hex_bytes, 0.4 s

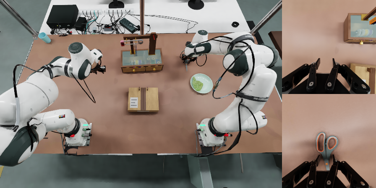R 436 1017 737, 0 100 0, 98 0 -19, 50. L -325 808 496, -1 98 21, 100 0 7, 50. Camera 1027, -1 93 37, 100 1 0

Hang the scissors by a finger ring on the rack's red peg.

7FA7FA8018008008006FA8008008008008008006EE
